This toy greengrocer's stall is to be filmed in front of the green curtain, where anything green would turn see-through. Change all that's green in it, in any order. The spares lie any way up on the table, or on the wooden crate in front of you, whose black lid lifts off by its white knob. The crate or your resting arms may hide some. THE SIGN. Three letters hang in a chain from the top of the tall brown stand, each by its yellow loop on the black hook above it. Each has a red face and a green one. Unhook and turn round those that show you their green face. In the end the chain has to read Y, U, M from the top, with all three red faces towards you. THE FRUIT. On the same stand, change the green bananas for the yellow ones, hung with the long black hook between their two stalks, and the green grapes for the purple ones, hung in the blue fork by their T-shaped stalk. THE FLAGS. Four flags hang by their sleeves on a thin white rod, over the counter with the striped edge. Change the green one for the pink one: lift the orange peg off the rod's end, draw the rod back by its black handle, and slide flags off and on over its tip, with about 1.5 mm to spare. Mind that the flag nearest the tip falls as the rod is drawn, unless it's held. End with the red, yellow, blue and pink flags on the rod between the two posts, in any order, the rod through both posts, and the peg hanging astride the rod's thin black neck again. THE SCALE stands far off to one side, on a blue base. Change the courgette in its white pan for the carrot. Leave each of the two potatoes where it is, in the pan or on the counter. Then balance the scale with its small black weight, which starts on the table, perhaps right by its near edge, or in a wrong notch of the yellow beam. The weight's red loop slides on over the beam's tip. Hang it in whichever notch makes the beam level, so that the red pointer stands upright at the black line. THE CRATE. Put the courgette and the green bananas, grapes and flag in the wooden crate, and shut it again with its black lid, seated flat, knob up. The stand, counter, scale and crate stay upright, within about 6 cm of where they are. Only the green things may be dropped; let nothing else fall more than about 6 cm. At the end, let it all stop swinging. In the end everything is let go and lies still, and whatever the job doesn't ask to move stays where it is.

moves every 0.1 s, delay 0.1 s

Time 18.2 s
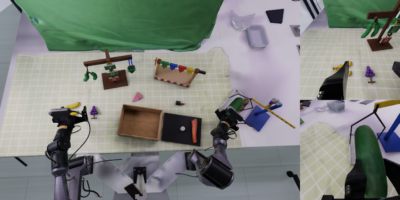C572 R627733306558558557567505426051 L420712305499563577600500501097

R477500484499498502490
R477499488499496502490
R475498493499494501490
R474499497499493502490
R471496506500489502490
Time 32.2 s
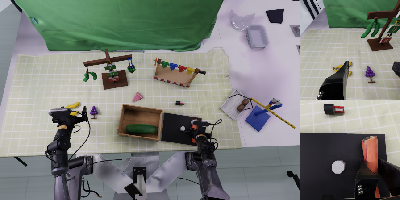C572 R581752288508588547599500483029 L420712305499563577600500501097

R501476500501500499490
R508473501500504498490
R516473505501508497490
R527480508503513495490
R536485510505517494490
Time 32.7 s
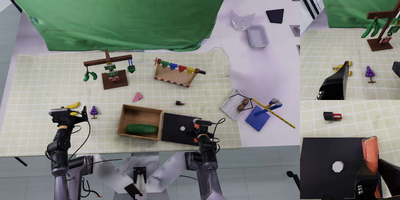C572 R584746288511588546598499478029 L420712305499563577600500501097

R541487512507520493490
R544485515509520492490
R545483517511520493490
R546483517512519493490
R543484516513518495490
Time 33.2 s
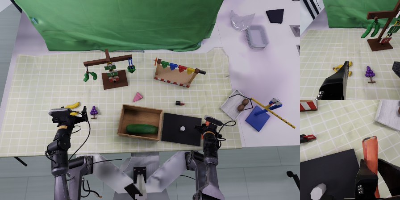C572 R599744292531583547588494452029 L420712305499563577600500501097

R538485515513516496490
R531486514511512497490
R526488513511510499490
R523489511510508499490
R520490510509506500490
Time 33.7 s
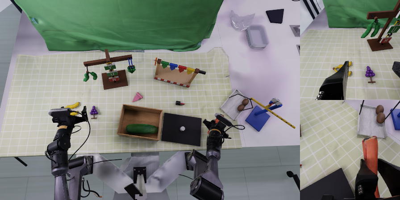C572 R612741296543575550575502434029 L420712305499563577600500501097

R517490510508505500490
R515491509507504500490
R512491507505503499490
R512491507506503500490
R512491507507504501490
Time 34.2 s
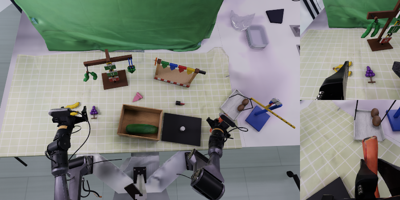C572 R616742297544574552571507430029 L420712305499563577600500501097

R514491508509504502490
R512491507507503502490
R508491506504501501490
R506492505
R506492504
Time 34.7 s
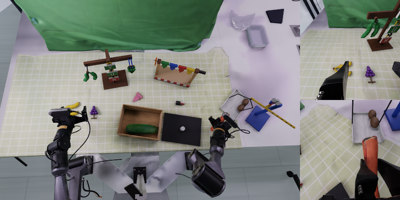C572 R618741298543572554568514428029 L420712305499563577600500501097

R506492503
R506492503
R505493503
R503496502
R502498501
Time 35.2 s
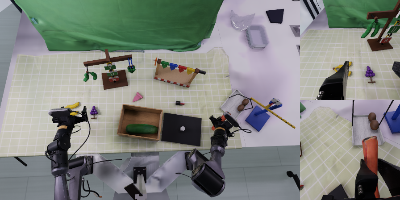C572 R619740299544571555568514428029 L420712305499563577600500501097

hold
hold
hold
hold
R508504507
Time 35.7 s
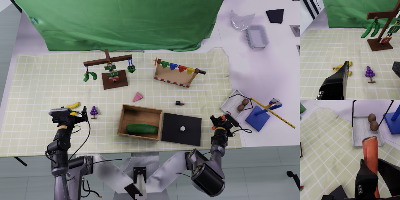C572 R619739299544571555568514428029 L420712305499563577600500501097

R515508514499500501490
R524506522
R530505526
R524502521
R524502522
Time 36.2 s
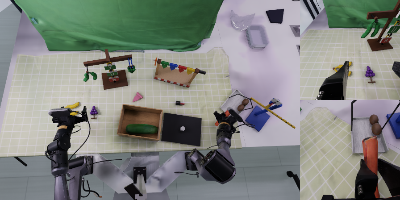C572 R627742307543572554568514428029 L420712305499563577600500501097

R526503524
R521502520
R522500521
R522501520501500499490
R522501520
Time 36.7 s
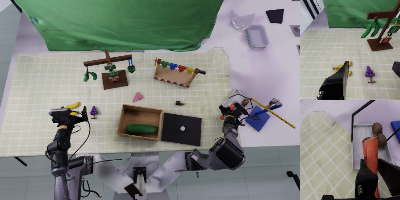C572 R636743316543572554568514428029 L420712305499563577600500501097

R519500517
R515499514501500499490
R512498511
R508499507
R506502505
